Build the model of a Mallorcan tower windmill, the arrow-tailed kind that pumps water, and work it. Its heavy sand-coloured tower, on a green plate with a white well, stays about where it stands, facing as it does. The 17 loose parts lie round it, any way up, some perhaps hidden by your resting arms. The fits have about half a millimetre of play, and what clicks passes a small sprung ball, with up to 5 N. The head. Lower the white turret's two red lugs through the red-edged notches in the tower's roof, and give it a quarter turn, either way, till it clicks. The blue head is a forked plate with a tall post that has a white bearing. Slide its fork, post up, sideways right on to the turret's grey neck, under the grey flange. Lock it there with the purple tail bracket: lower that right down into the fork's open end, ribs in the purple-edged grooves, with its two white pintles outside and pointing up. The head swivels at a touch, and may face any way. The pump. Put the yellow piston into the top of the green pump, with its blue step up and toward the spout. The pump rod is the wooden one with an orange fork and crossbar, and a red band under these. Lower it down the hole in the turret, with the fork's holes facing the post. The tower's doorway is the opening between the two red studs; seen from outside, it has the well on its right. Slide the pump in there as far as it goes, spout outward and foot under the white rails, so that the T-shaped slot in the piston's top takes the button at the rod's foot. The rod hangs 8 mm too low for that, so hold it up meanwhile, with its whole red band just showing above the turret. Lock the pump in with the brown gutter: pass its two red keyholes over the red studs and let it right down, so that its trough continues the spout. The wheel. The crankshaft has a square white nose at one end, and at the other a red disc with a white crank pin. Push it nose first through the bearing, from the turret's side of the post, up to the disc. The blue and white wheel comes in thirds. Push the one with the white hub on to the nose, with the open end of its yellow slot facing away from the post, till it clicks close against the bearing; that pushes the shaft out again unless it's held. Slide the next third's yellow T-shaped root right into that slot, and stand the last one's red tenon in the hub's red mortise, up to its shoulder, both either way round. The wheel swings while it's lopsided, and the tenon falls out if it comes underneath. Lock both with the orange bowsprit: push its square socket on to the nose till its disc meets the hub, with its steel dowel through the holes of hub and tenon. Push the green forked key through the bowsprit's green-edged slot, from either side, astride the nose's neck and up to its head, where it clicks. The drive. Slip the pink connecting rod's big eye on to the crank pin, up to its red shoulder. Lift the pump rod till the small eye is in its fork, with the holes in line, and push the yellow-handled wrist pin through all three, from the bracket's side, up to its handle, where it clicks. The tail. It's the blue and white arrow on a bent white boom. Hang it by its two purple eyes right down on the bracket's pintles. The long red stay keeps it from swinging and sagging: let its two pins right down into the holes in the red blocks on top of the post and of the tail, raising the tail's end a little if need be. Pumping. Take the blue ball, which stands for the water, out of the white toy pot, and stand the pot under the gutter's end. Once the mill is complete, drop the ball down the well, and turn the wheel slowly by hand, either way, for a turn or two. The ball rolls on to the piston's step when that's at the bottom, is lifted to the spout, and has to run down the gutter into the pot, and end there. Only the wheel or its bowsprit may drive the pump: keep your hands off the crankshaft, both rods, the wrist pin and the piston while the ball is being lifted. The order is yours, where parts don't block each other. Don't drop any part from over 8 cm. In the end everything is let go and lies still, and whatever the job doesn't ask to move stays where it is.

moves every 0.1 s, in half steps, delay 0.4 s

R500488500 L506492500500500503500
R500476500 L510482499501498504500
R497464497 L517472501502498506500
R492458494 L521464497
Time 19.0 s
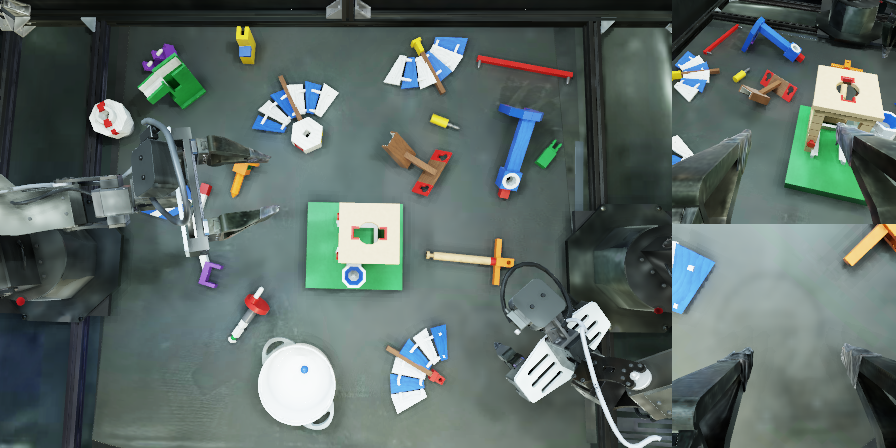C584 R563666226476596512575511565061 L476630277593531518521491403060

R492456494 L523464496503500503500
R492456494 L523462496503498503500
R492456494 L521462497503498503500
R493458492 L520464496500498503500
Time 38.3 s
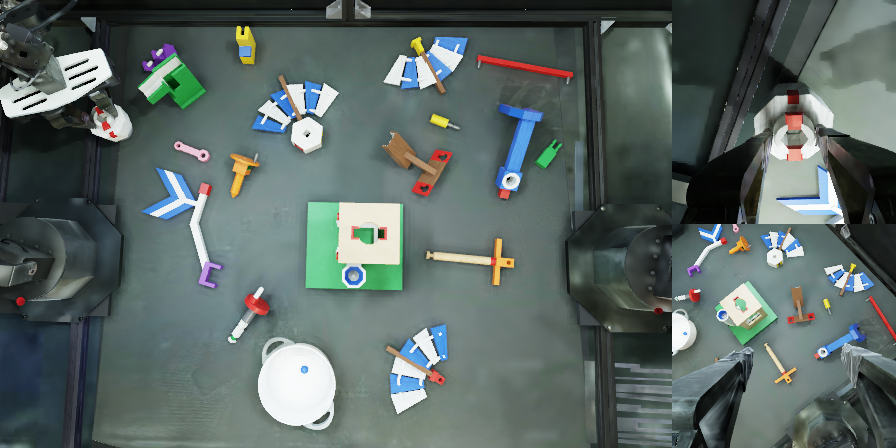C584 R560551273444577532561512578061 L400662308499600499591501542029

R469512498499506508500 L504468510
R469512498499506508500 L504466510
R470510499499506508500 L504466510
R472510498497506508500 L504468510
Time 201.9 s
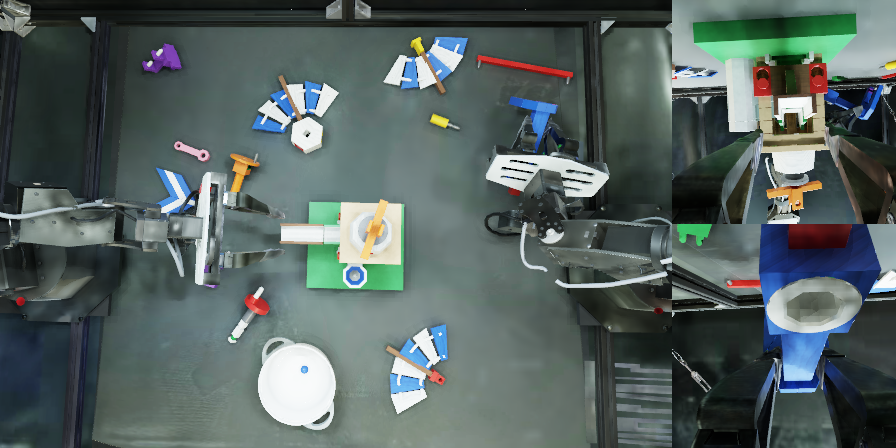C584 R571654306515555582402499518020 L477651261587549499502499600043

hold
hold
hold
hold
R499500498
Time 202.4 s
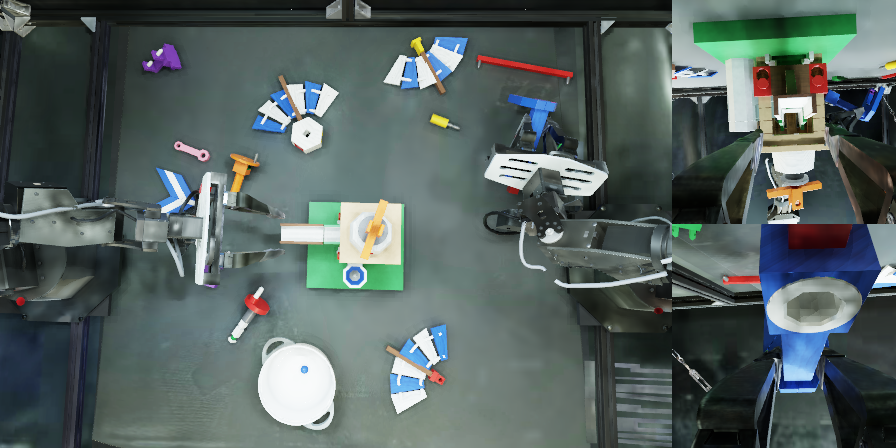C584 R570653307515554583402499518020 L477651261587549499502499600043

R495500494499500508490
R489500488497504518490
R481500482495506531490
R472500474493508541490
R467498468491510550490
R460494463487512559490
R456494456483514565490
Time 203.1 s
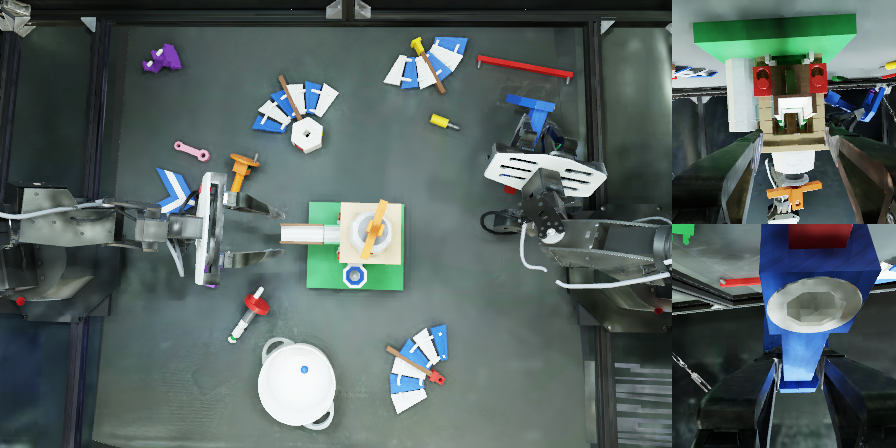C584 R569653306513555583402492520020 L477651261587549499502499600043

R451490450478516569490
R449488444474518570490
R446484438469520574490
R445480434465522576490
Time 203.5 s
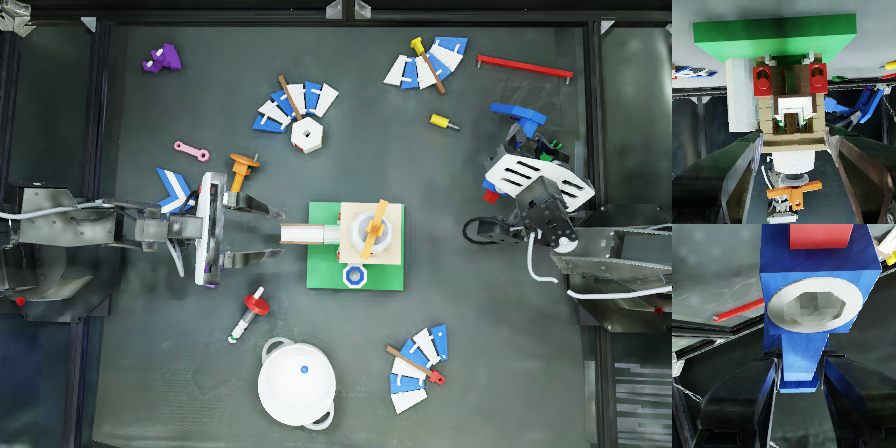C584 R564652301500561579411464529020 L477651261587549499502499600043

R444476429462522575490
R444474427458520574490
R446468423454520572490
R450466421450520567490
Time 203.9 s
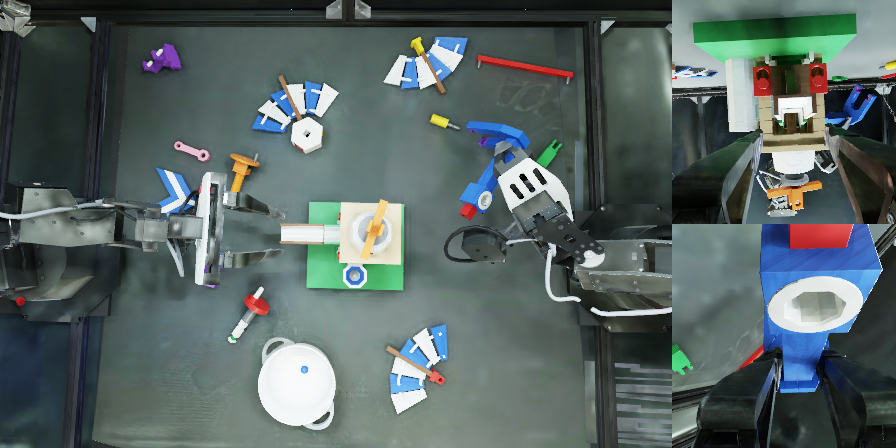C584 R555650292481568570439436546020 L477651261587549499502499600043

R453460422447518564490
R457458423448516559490
R461458425448514553490
R465458430451512548490
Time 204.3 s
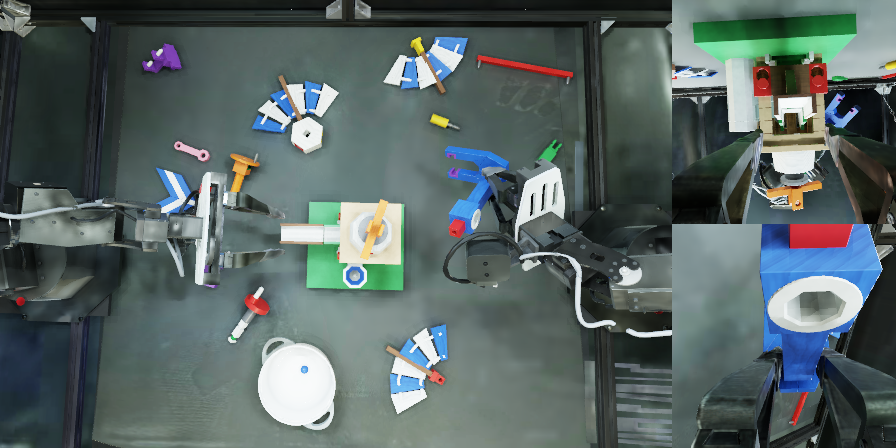C584 R546645279457571556483433572020 L477651261587549499502499600043

R472460437453510541490
R476462442458506534490
R481466450464506529490
R483470459472504522490
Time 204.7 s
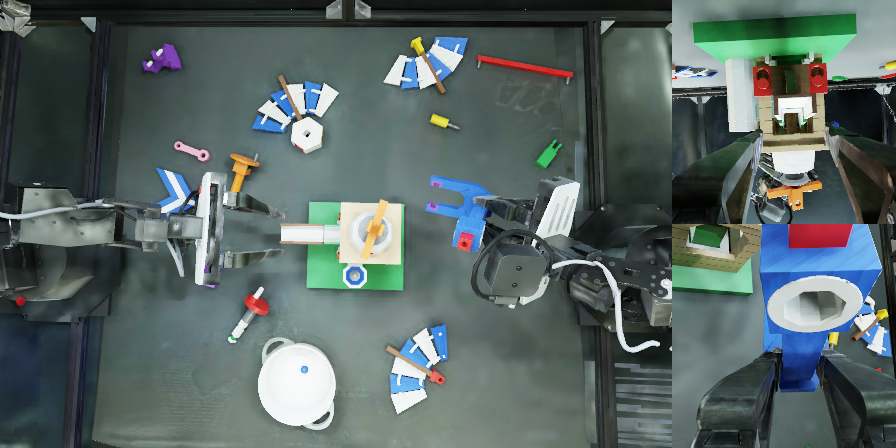C584 R540638268439568541511456589020 L477651261587549499502499600043

R487478469481500514490
R489486481489498509490
R491490487494498505490
R491492487495498504490
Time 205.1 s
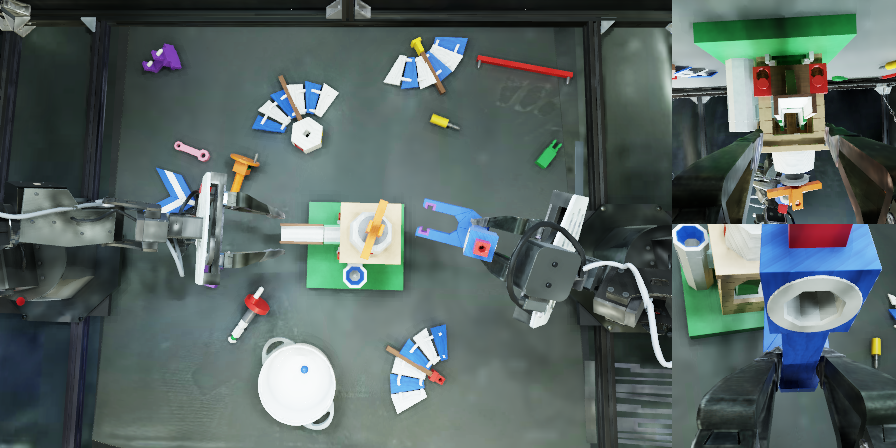C584 R538633261430564531522478595020 L477651261587549499502499600043

R494494490
R492494488
R495496491
R495496494
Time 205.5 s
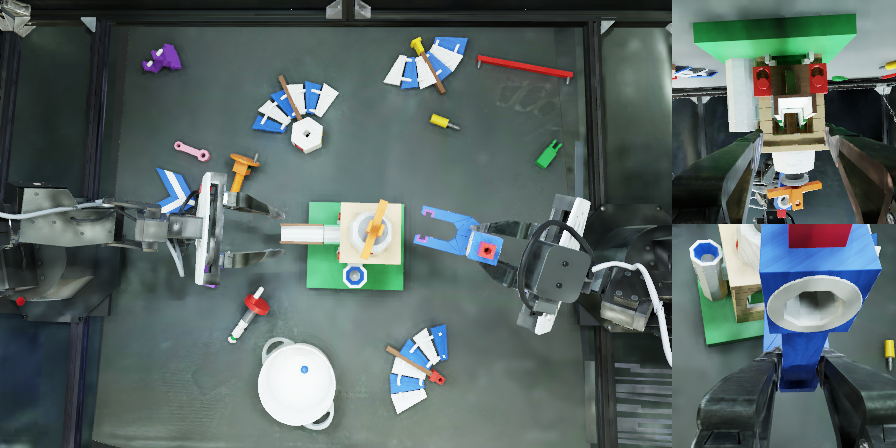C584 R538633260429564530523481596020 L477651261587549499502499600043

R497498497
hold
hold
hold
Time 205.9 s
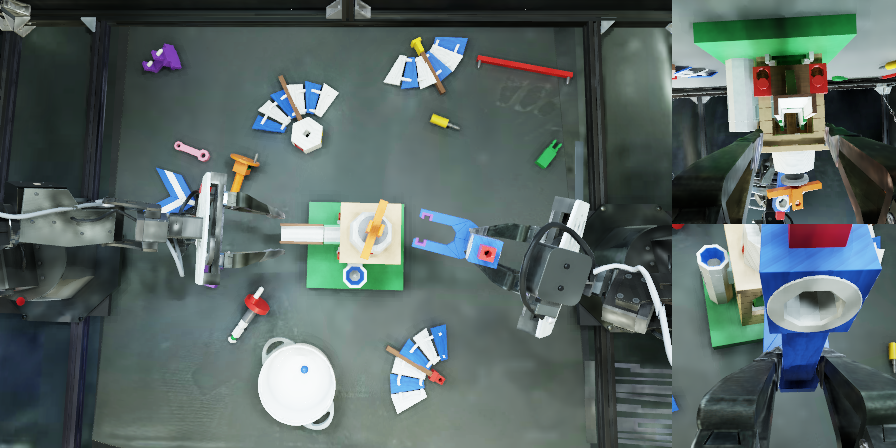C584 R537632259428563528522483596020 L477651261587549499502499600043

hold
R500502500500502500490
R497500497498504504490
R495498494497508508490
R492498491495510512490
R492500488493510514490
R493500485493508517490
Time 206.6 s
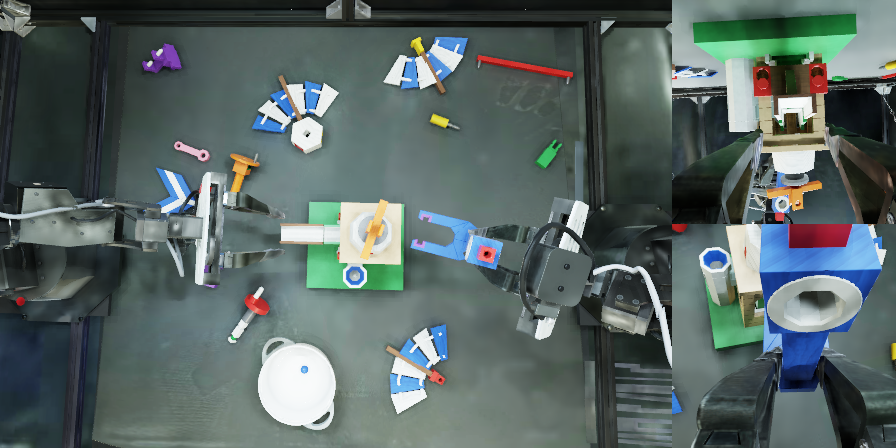C584 R536631258427562528524484596020 L477651261587549499502499600043

R493498485493508517490
R493496485495506515490
R495498488496504514490
R499504493499502508490
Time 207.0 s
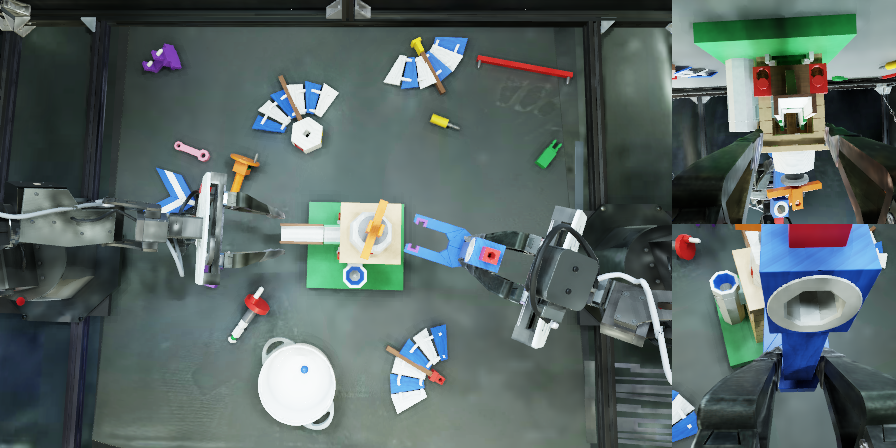C584 R534630256423557529531493595020 L477651261587549499502499600043

R503504500
R504508505
R504508507
R505508506
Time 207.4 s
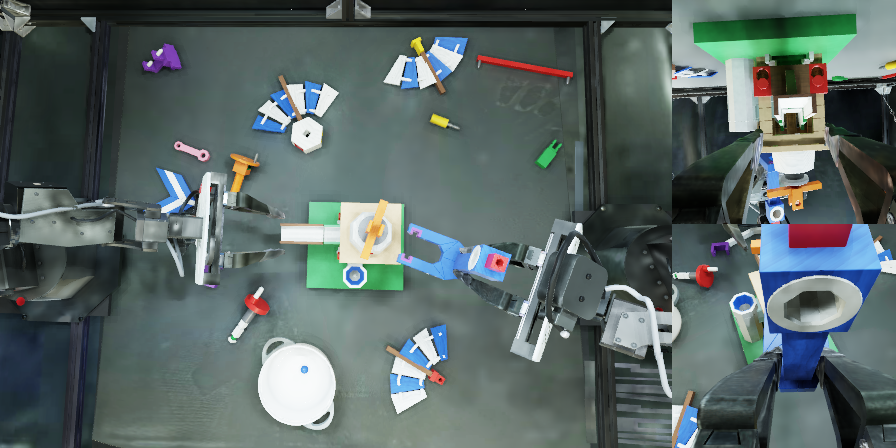C584 R532628252418550529535503594020 L477651261587549499502499600043

R505508506
R504506505
R503504503
hold
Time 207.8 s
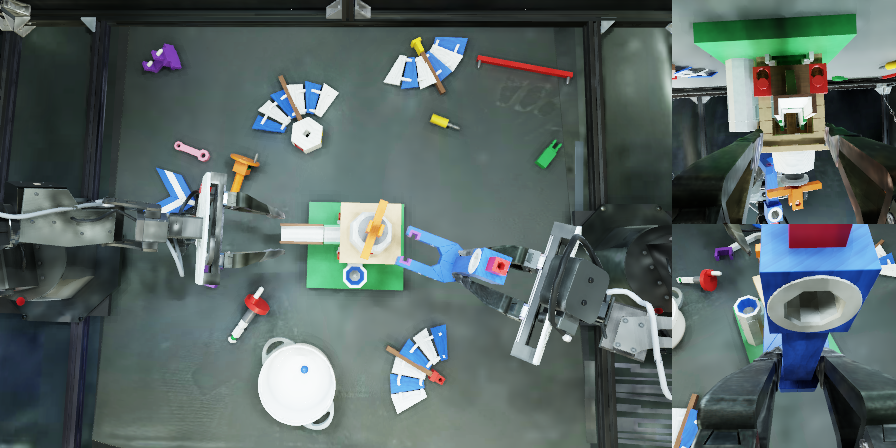C584 R532628252418549529535502594020 L477651261587549499502499600043

hold
hold
hold
hold
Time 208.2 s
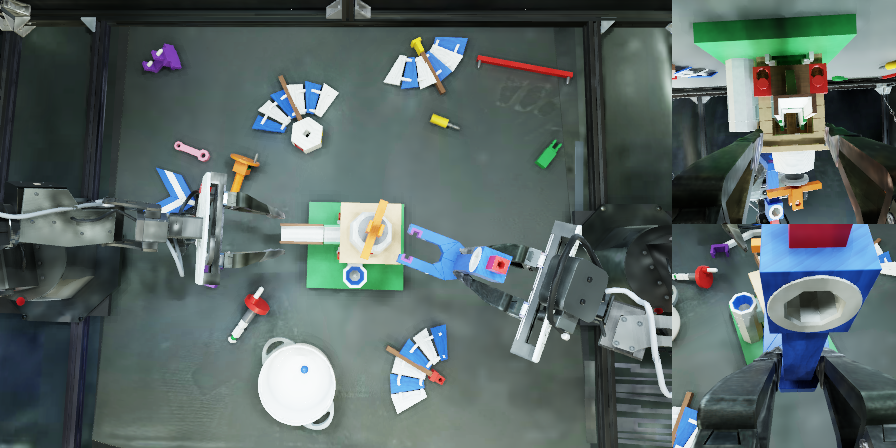C584 R533629252418549530535501594020 L477651261587549499502499600043

R497500503
R494498502
R493500504
R490498506
R488496505
R488492505
R487490503
R486490502
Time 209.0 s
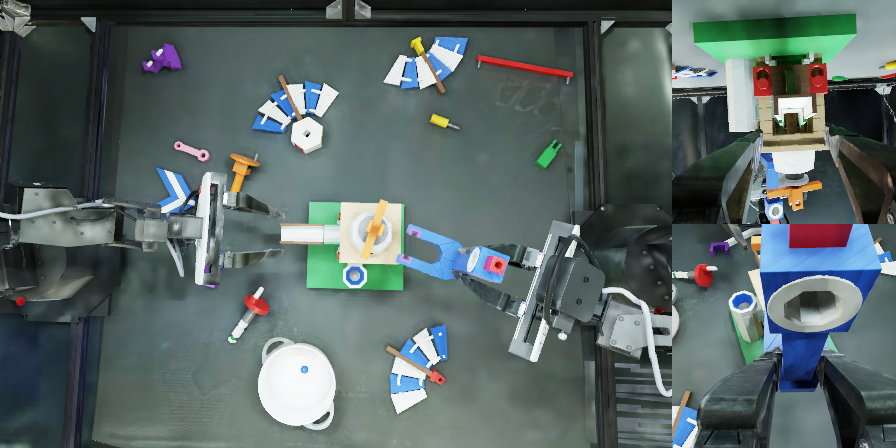C584 R532629253418550530534500594020 L477651261587549499502499600043

R486490505
R484488503
R486490505
R489490502
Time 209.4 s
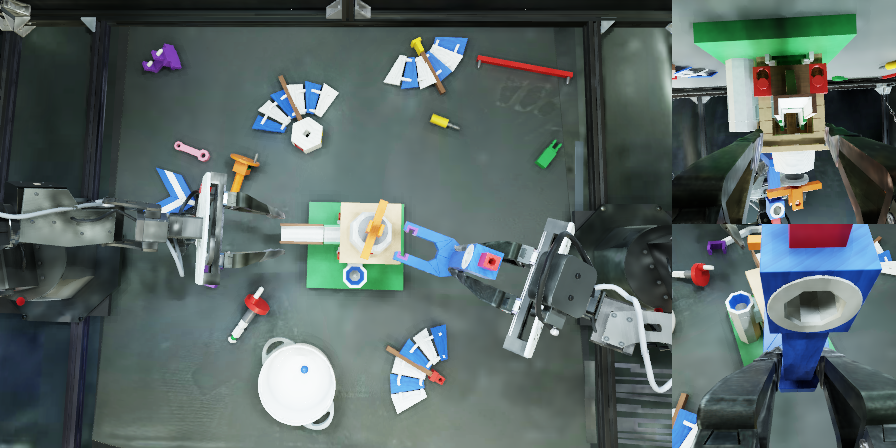C584 R531630253419550530535500594020 L477651261587549499502499600043

R493490501
R493488501
R493488501
R494490500
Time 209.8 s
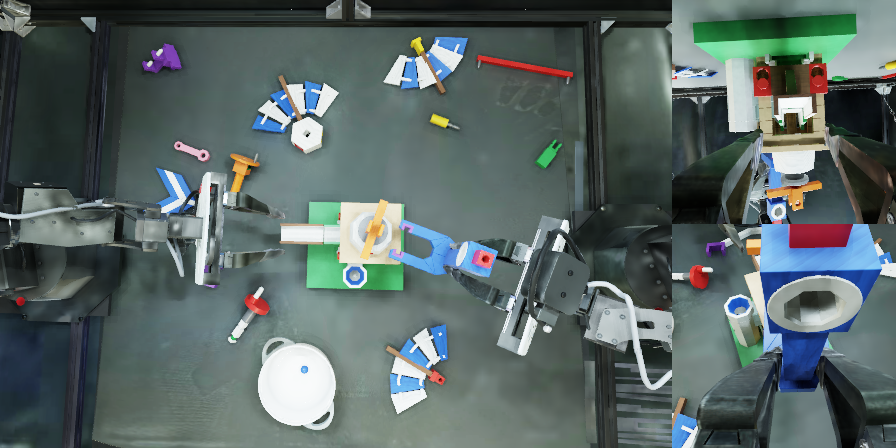C584 R530630254419550530535500594020 L477651261587549499502499600043

R497496500
hold
hold
hold
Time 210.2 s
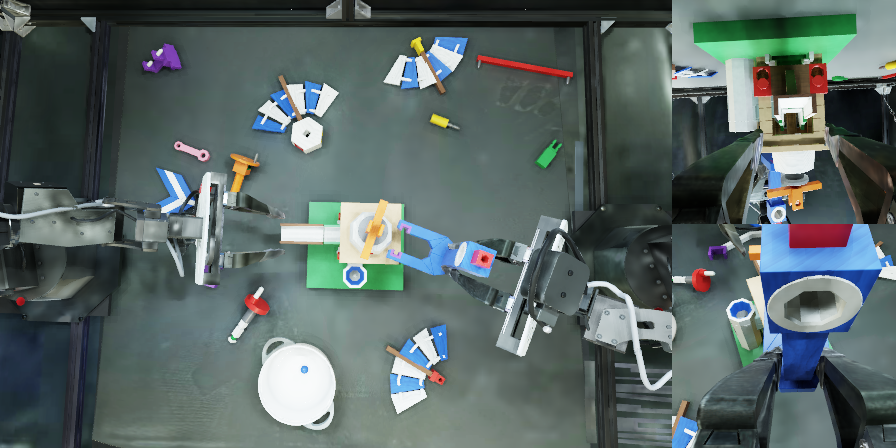C584 R529629254418550530535501594020 L477651261587549499502499600043

R497498500
R494500502
R494500502
R497500503
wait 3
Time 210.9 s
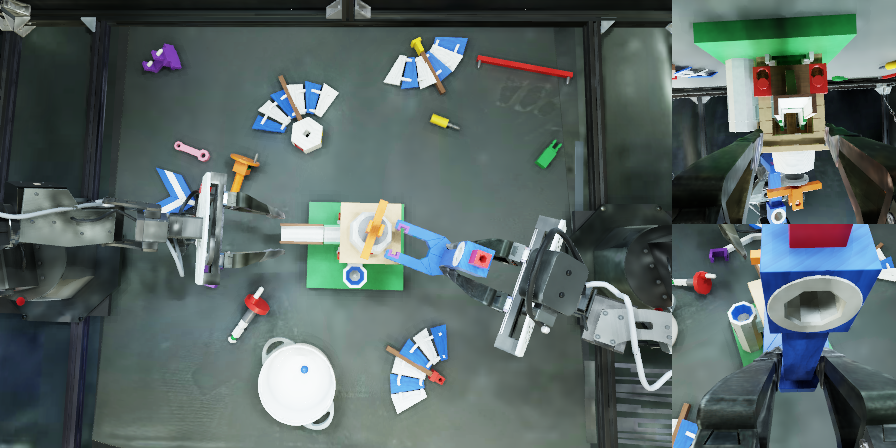C584 R528629254418549530535501594020 L477651261587549499502499600043

hold
R497500500502498499490
hold
hold
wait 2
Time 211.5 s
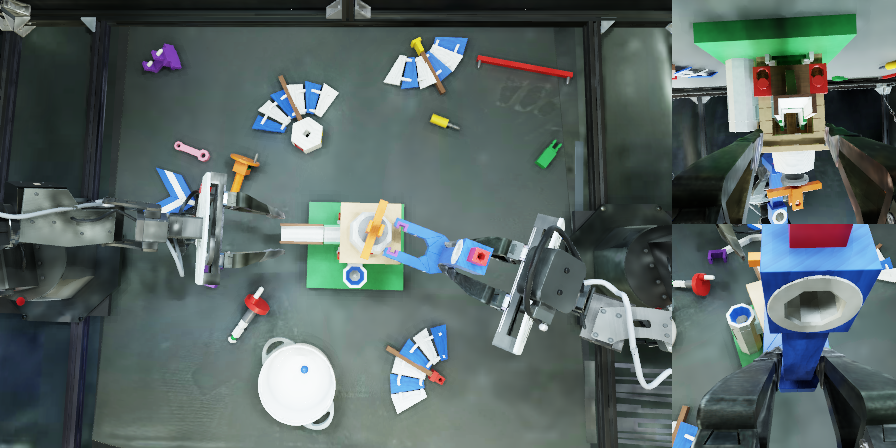C584 R528629254418549530535501594020 L477651261587549499502499600043

hold
hold
R498500501
R494500502
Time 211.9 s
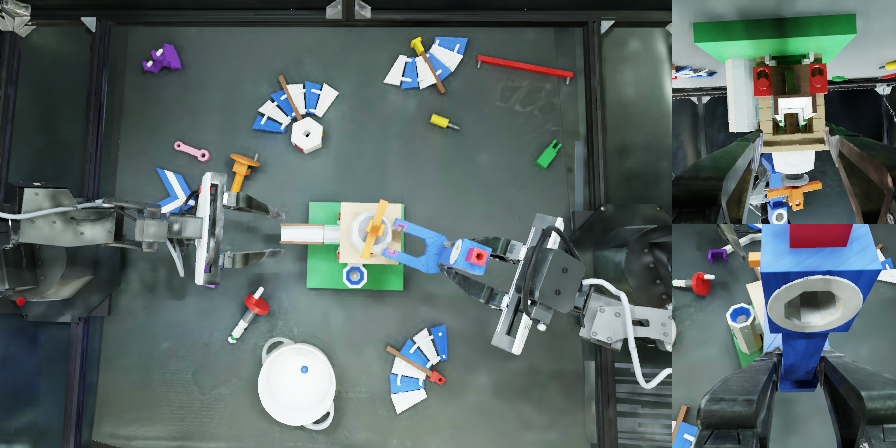C584 R528629254418550530535500594020 L477651261587549499502499600043

R494500502
R494500502
R493498501
R494500502
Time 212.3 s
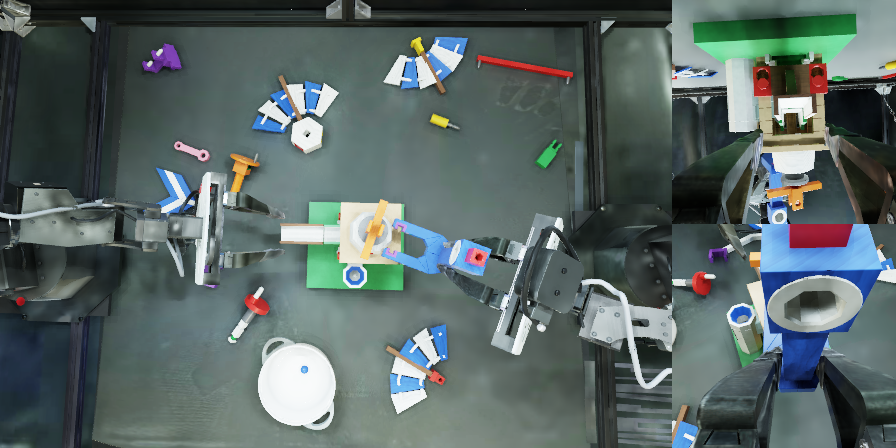C584 R527629254418550530534500594020 L477651261587549499502499600043

R496500501
hold
hold
hold
